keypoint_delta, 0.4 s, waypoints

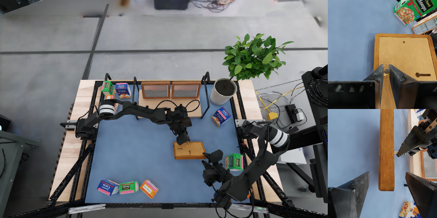R 210 835 98, -50 56 66, -1 -77 64, 50. L 138 867 205, 65 59 -48, 2 -64 -76, 7. Camera 920, 0 91 41, 100 0 0

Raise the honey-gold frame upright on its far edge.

R492509510499464531501536470 L500502502500501503500493492
